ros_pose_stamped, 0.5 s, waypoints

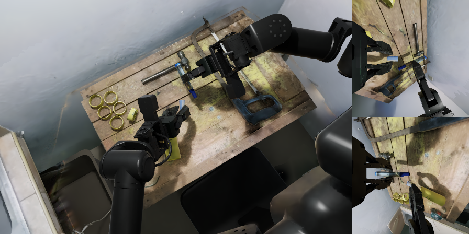R 481 21 118, 32 42 -85, -4 90 43, 19. L 407 90 87, 33 -68 -66, -55 -70 45, 24. Camera 189 254 966, 22 -14 -96, -55 -84 0
right_pose: {position: {x: 0.4811, y: 0.0214, z: 0.1178}, orientation: {x: 0.017, y: 0.962, z: 0.219, w: 0.160}}
right_gripper: {position: 0.0191}
left_pose: {position: {x: 0.4073, y: 0.0900, z: 0.0869}, orientation: {x: 0.884, y: -0.215, z: 0.265, w: 0.319}}
left_gripper: {position: 0.0243}

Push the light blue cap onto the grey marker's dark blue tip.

right_pose: {position: {x: 0.4997, y: 0.0272, z: 0.1323}, orientation: {x: 0.103, y: 0.941, z: 0.267, w: 0.180}}
right_gripper: {position: 0.0000}
left_pose: {position: {x: 0.3958, y: 0.0577, z: 0.1075}, orientation: {x: 0.876, y: -0.066, z: 0.274, w: 0.392}}
left_gripper: {position: 0.0000}
